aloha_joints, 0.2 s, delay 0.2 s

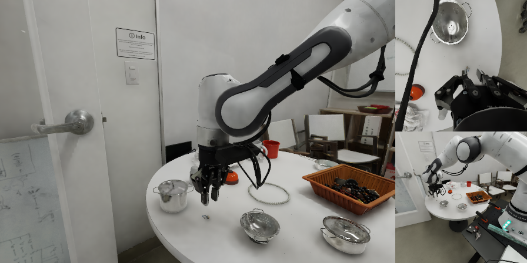R joints 17 63 0 -67 3 131 25, 722 223 75, -1 4 -100, 18 98 4, 30. Camera 430 639 403, 61 -75 -25, -78 -63 1
[0.293, 1.102, -0.008, -1.173, 0.059, 2.284, 0.443, 0.36]

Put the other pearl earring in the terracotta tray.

[0.314, 1.195, -0.036, -1.050, 0.036, 2.248, 0.481, 0.36]
